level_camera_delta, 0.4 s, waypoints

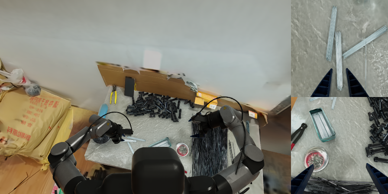R 311 1141 417, -59 81 0, 0 0 100, 98. L -129 1253 385, 42 91 -2, -5 0 -100, 24. Camera 1313, 1 87 49, 100 -2 0

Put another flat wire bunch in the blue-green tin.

R500500500500500500499 L500542501500500500501
